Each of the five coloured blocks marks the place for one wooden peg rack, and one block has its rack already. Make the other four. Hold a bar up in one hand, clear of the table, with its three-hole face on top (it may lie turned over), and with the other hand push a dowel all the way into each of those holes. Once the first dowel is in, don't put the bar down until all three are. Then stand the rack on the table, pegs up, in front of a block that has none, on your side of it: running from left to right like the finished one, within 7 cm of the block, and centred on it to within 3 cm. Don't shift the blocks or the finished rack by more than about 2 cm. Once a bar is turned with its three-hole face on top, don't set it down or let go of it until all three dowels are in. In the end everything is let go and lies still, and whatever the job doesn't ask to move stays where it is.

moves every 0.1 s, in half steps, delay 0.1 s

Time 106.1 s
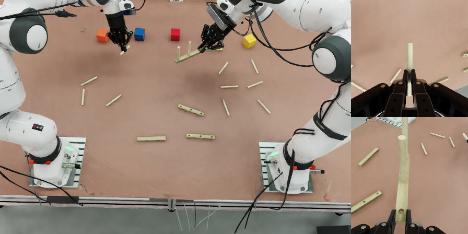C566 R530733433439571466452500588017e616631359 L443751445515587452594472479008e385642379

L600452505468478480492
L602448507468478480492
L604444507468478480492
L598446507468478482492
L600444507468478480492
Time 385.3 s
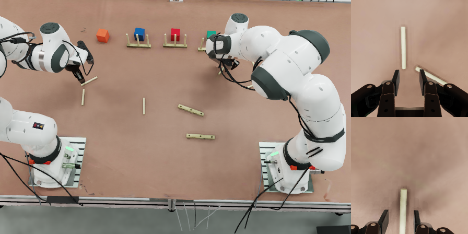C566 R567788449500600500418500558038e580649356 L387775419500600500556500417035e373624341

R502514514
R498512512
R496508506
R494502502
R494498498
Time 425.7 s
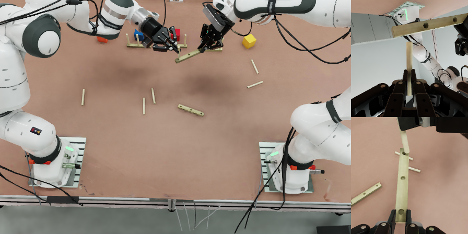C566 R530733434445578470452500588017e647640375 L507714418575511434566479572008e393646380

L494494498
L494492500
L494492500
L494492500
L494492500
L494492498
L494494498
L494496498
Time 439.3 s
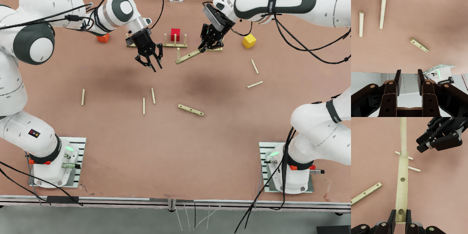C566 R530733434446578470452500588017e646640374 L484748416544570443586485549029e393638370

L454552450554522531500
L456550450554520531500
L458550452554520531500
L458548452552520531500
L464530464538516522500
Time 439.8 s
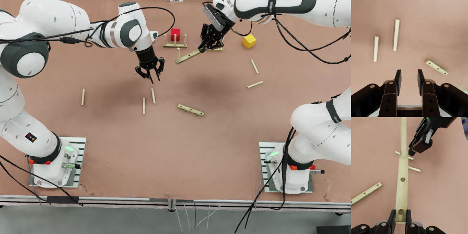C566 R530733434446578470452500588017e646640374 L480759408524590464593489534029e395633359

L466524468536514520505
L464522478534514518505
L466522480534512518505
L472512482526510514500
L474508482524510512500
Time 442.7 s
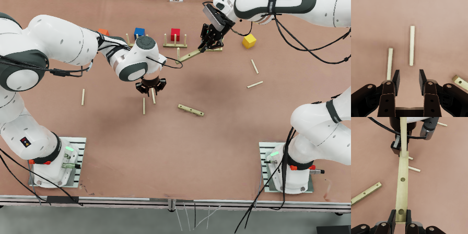C566 R530733434446578470452500588017e646640374 L476772399500600497598500520034e398631350

L486490500506504502500
L486492500506502502500
L486494500
L486494500
L488492500
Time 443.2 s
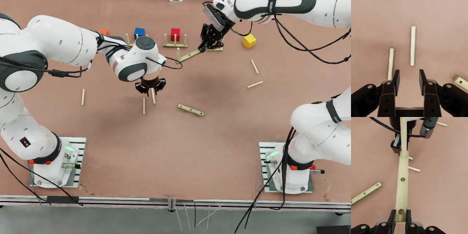C566 R530733434446578470452500588017e646640374 L476771399500600497598501520034e397631350

L488492500
L490492500
L492494500
L492494500
L494496500
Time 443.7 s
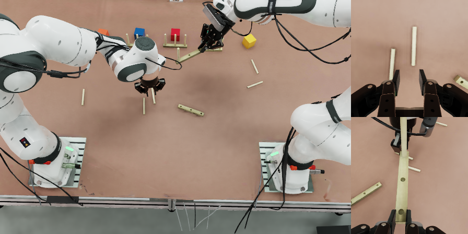C566 R530733434446578470452500588017e646640374 L475771399500600498598501520034e397631349

L494496500
L498522512
L502548524
L502548522
L506564524
L510568524
L514564526
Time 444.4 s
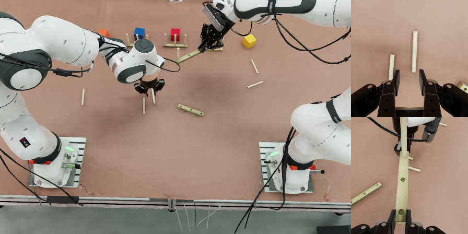C566 R530733434446578470452500588017e646640374 L474776401500600499598500520034e400632352

L516548522
L516542518
L516538516
L514536514
L512532512
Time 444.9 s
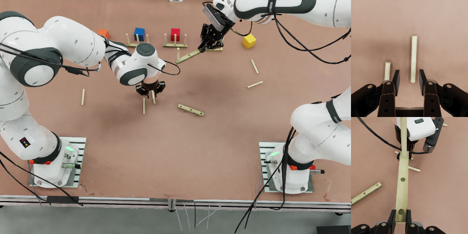C566 R530733434446578470452500588017e646640374 L475784403500600499598500520034e404636356

L510530512
L510530510
L510524510
L510522510
L510522510
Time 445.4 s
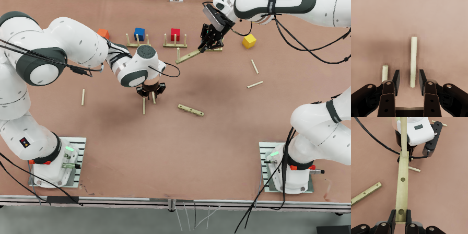C566 R530733434446578470452500588017e646640374 L475787403500600499598500520034e406637358

L510520510
L508518510
L508518510
L508516510
L508516510
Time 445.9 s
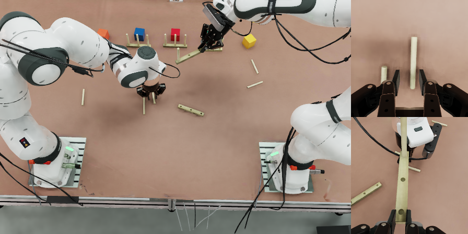C566 R530733434446578470452500588017e646640374 L475788403500600499598500520034e407638358

L508516510
L510516510
L510516510
L510516510
L508514510
L508514510
L508512510
L506510508
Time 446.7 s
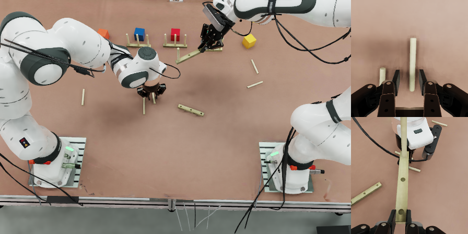C566 R530733434446578470452500588017e646640374 L475789403500600499598501519034e407639359

L506508506
L504506506
L504506506
L504506506
L504506506
L504506506
L504506504
L504506504
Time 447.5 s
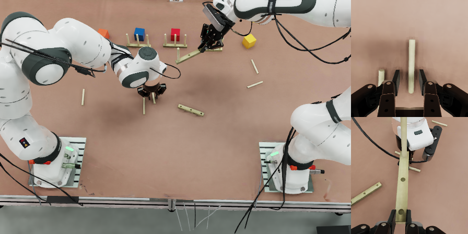C566 R530733434446578470452500588017e646640374 L476790404499600500598501519034e408639359

L504504502
hold
hold
hold
hold
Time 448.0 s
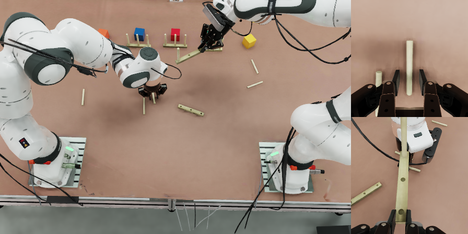C566 R530733434446578470452500588017e646640374 L476791404499600500598501519034e409640360

hold
L498498500500500500465
L498498498500500500465
L498498498500500500466
L498498498500500500480
L496500498500500500492
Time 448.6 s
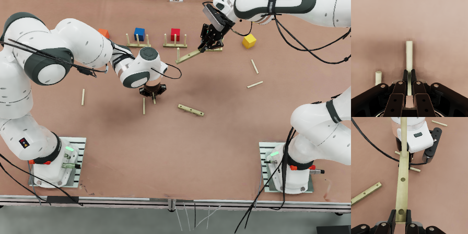C566 R530733434446578470452500588017e646640374 L477791404499600500598501519008e409640360

L496500498500500500492
L496500498500500500492
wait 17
L498468500498500500492
L498438502496500498492
L500412504494500498492
L504392518486498490492
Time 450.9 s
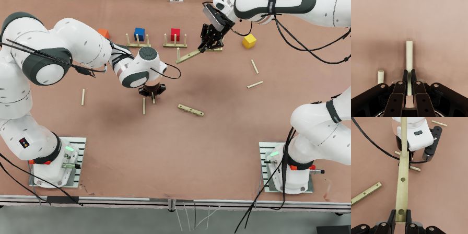C566 R530733434446578470452500588017e646640374 L476789404499600500598501519008e407639359

L508384524478496482492
L508406524478498482492
L510412536472498478492
L520414540466496472492
L526432532470498474492
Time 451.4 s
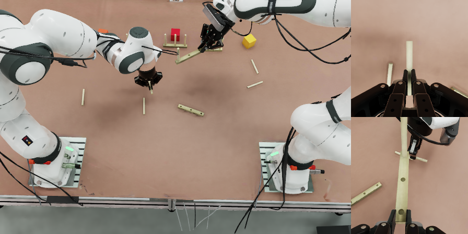C566 R530733434446578470452500588017e646640374 L474773409507599490597496524008e398633355

L530424542470498472492
L534418542466496468492
L538428532470498472492
L540418540468498468492
L544412542466498464492
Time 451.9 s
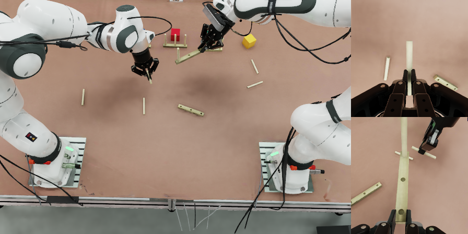C566 R530733434446578470452500588017e646640374 L473762416520594474595488530008e393632358

L544426534472500468492
L548422542470498466492
L556418545466496462492
L556434537470498466492
L558428543468498464492
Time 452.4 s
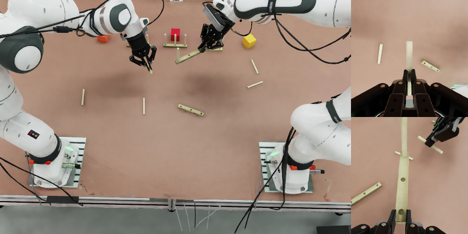C566 R530733434446578470452500588017e646640374 L475749420534585459591481538008e390633362

L564420545466496460492
L572404545460496454492
L576396551460494452492
L564418545470498460492
L568418541472496460492
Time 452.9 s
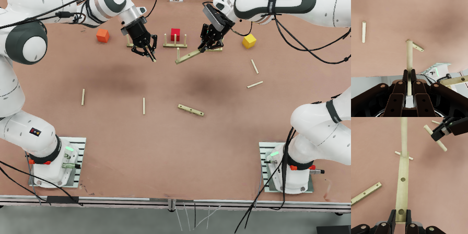C566 R530733434446578470452500588017e646640374 L480737425550568446585476548008e390637369

L574410535468496456492
L566420529474496462492
L568412533472496460492
L572404535468494458492
L564414531472494464492
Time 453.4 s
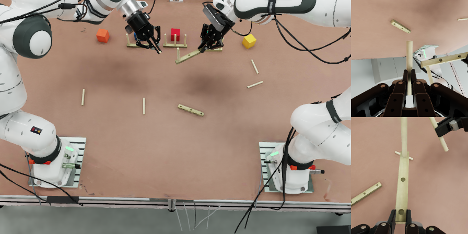C566 R530733434446578470452500588017e646640374 L487727427561550438579472555008e389641376

L566408533470492462492
L568400535466490460492
L560408533472492464492
L560410531472494464492
L564408529472492464492
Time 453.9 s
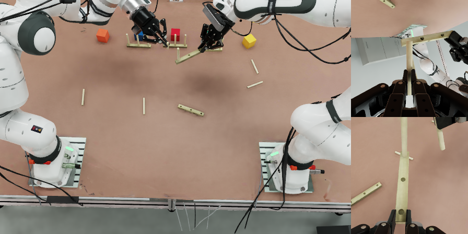C566 R530733434446578470452500588017e646640374 L496717428570529435572472564008e390645381

L572418519476494466492
L574432511480494468492
L574450501486496474492
L576464495490496478492
L574474495494494482492
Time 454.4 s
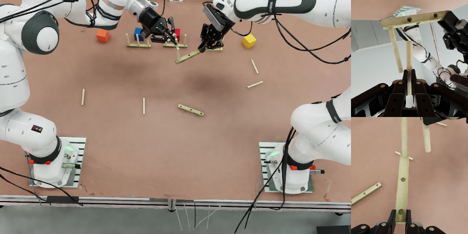C566 R530733434446578470452500588017e646640374 L505711425573514433568473568008e391648383

L574480497496494484492
L558478505498494484492
L546480512498494484492
L538484518500492484492
L532488524500492484492
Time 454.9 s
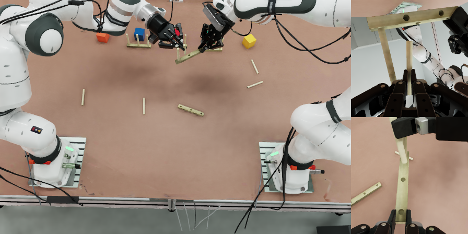C566 R530733434446578470452500588017e646640374 L513713420573513433568474568008e394649384

L530490524500492484492
L528484522500494484492
L526486522500494482492
L526486524502494482492
L526486524502494482492
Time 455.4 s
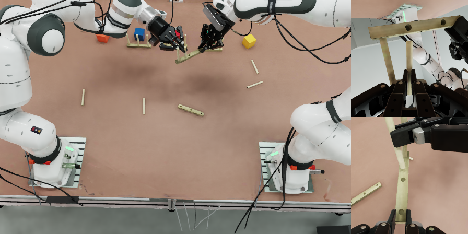C566 R530733434446578470452500588017e646640374 L513716420573513433568475569008e395651385

L526486524502494482492
L526488524504494482492
L526488524504494482492
L524482524504494482492
L524482526504494482492
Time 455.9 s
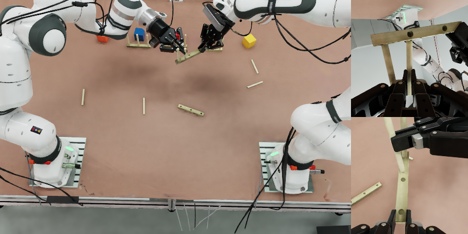C566 R530733434446578470452500588017e646640374 L514718420573512433568475569008e395652385

L524482526504494484492
L524482526504494484492
L524482526504494484492
L524482526504494484492
L524482526504494484492
L524482524502494484492
L518482518500496488492
L512486510500498492492
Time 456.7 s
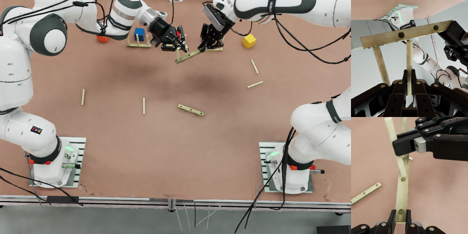C566 R530733434446578470452500588017e646640374 L515717422575510435565471570008e395652386

L508486506
L506486504
L504486504
L504486504
L504488504
L502490502
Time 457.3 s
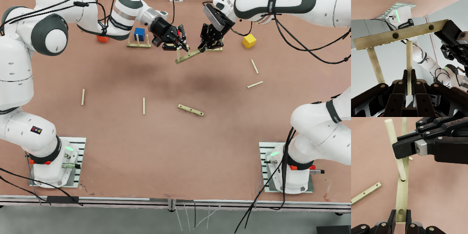C566 R530733434446578470452500588017e646640374 L516717423576509435564470570008e395653387

L500492502
L500494502
L500494502
L500496500
L500496500
L500496500
L500496500
L500496500
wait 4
L496500502
L496504504
L496506504
L496508502500500502492
L498508502
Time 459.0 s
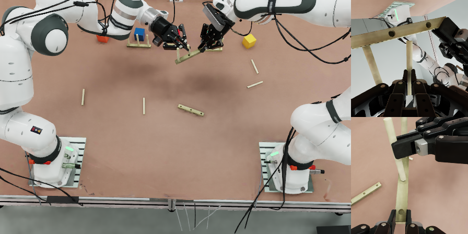C566 R530733434446578470452500588017e646640374 L517716423576508435564469571008e396653387

L498508502
L498508502
L498510502
L498510502
L498510502
L498510502
L498510502
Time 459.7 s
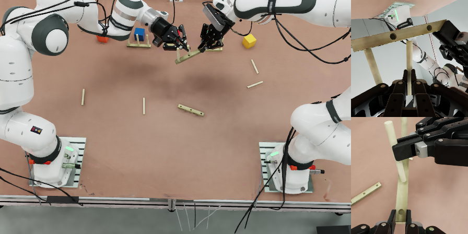C566 R530733434446578470452500588017e646640374 L517717423576508435564469571008e396654387

L498510502
L498510500
L498508500
L498508500
L498508500
L498508500
L498508500
L498508500
L498508498
L498508498
L498508496
L498508496
L496508494
L496508494
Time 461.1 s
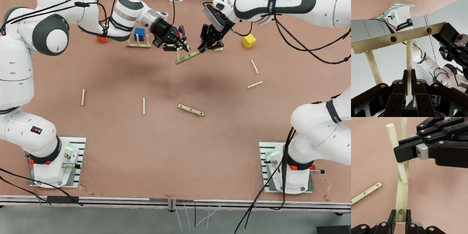C566 R530733434446578470452500588017e647640374 L517718423576508435563469571008e396654388

L496508492
L496508492
L496510490
L496510490
L496510490
L496510490
L496510490
L496510490
L496510490
L496508490
R498496504 L496508492
R498496504 L496506494
R498496504 L496502496
R500498504 L498496498
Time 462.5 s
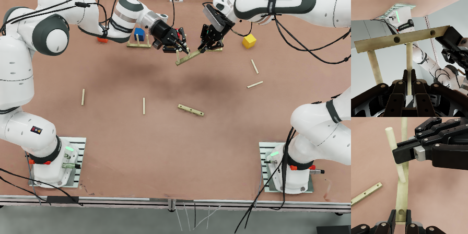C566 R530733433446578470452500587017e647640374 L517720422576508435564470571008e396654388

R500498504 L498496498
R500498504 L498496498
R500498504 L498496498
R500498504 L498496498
R500498504 L498496498
R500498504 L498496498
R500498504 L498496498
R500498504 L498496498
L498496498
L498496498
L498498496
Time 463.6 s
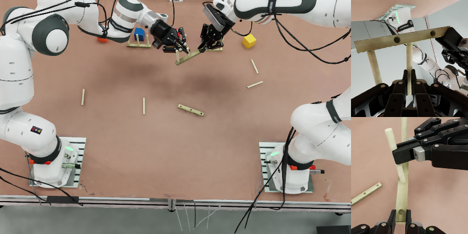C566 R530733434446578470452500588017e647640374 L517720422576508436563469571008e396654387

L498498496
L498498496
L498498496
L498498500494502502492
L498498504486502502492
L498498506480502502492
L498498510474502502492
L500498514470502502492
L500500518466504500492
R502502504 L500500522464504498492
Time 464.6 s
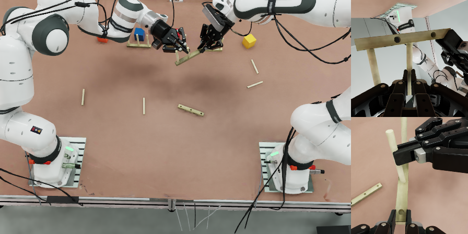C566 R530733433446578470451500587017e646640374 L517720422576507435564475572008e396655388

R504502504 L500500524464504498492
R504502504 L500502520470502498492
R504502504 L500502518476502496492
R504502504 L500500516482502496492
R502502504 L500500514486502496492
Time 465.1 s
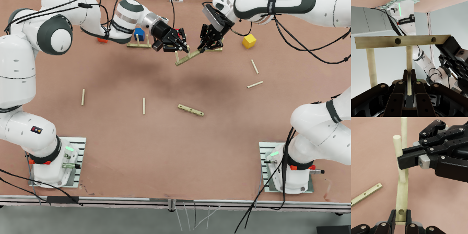C566 R530733433446578470451500587017e646640374 L517721424575501434565483574008e396659391

R502502504 L500498514486502496492
R502502504 L500500514486502496492
R502502504 L500500514486502496492
R502502504 L500500514488502496492
R502500504 L500500514488502496492
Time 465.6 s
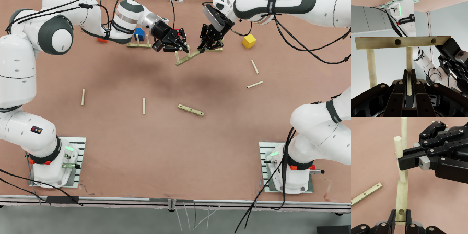C566 R530733433446578470451500587017e646640374 L517721424575500434565484574008e396659391

L498500512488502496492
L498500512488502496492
L498498512488502496492
L498498512488502496492
L498498512488502496492
L498498512488502496492
L498498512488502496492
L498498510488502496492
L498500510492500498492
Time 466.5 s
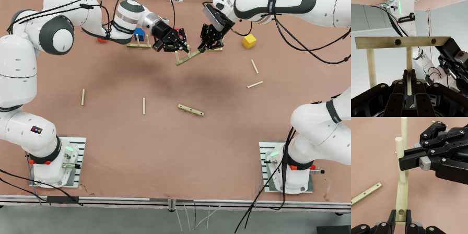C566 R530733434446578470452500587017e646640374 L517721425575498434565485574008e397661392

L500500506
L500500504
hold
hold
L498498502498500500516
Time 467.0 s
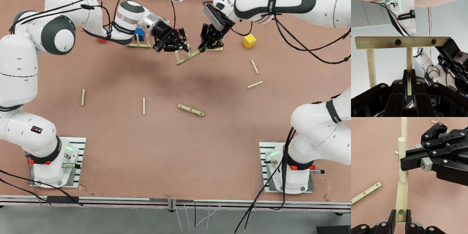C566 R530733434446578470452500588017e647640374 L517721425575496434565486575008e397663394

L498498502498500500516
L498498502498500500516
R498502494 L498498504500500500508
R496508484 L498494504
R496510482 L498488504
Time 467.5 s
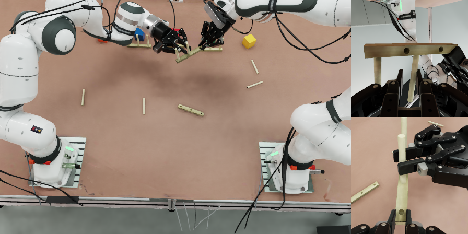C566 R531731436445578472453499588017e647640374 L517722425575495434565488575024e396664394

R496510482 L476490524
R496510482 L456490542
R496510482 L431492555
R496510482 L417492559
R496510482 L423492553
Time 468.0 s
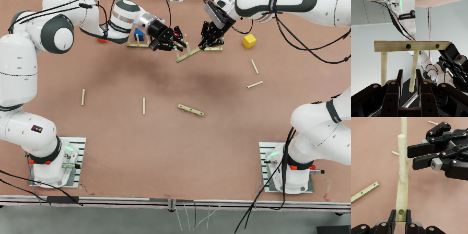C566 R531731436445578472453499588017e647640374 L510723430575494434565489575024e394664395

R498510482 L424500539510504502500
R500510486 L426508525516506506500
R502508490 L436522497528510512500
R502504496 L446530475538512516500
R502502498 L458532456548516518500
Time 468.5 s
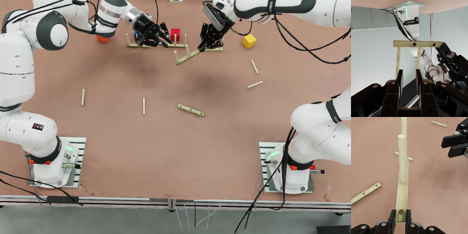C566 R530732434445578470452500588017e646640375 L495727436574501432567489573024e389663397

L465534440552516521500
R502502498498500502490 L469540434556514525500
R502502498496500504490 L469544430558514527500
R502502498496500506490 L465546428560516527500
R500502498494500508490 L461546430560516525500
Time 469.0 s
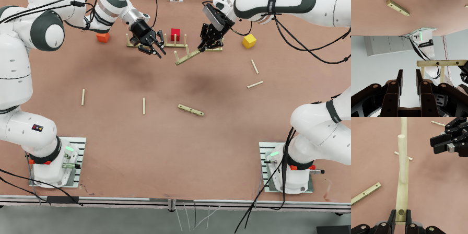C566 R530733434445578470452500588017e647640375 L489736427564528428577482561024e390654390

R502502498494500510490 L457546432558516523505
R502500498492500512490 L455546434558516523505
R502500500492500514490 L453546434558518523506
R502500500494500514490 L453544436558518523500
R502500498494498514490 L451542436558518523500
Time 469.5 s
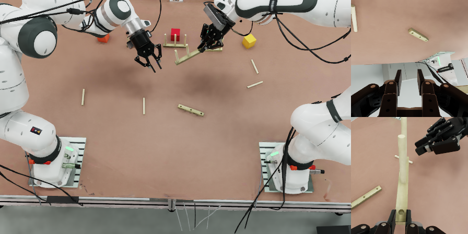C566 R530733434443575468452501588017e649642376 L483748415549557435586480547029e392642376

R502498498494498514490 L451540438558518523500
R500498498494500514490 L449540437558520523500
R500498498494500514490 L449538439556520523500
R500498498494500514490 L451536442556520523500
R500498496496500514490 L453534442556518523500
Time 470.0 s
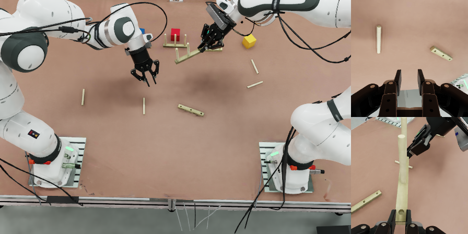C566 R530733434439571466452501588017e651645378 L476760403531581451594483531029e392634362

R500498496496498512490 L455532444554518523500
R502498496498498510490 L455530444554516523500
R500498498500500508490 L459526448552516521505
L462520456546514518505
R500496498 L468512464540512514505
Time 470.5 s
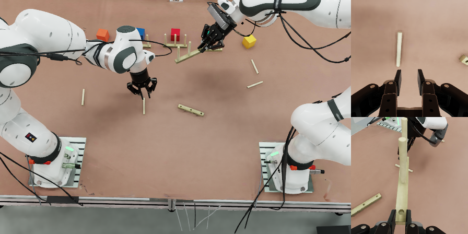C566 R530733434436568464452501588017e653647380 L469771392512596474598492516032e392629350

R500496498 L480498480530508506500
R500496498 L484492488526508504500
R500496498 L488490492524508502500
R500496498 L490490494522506502500
L492490490522506502500
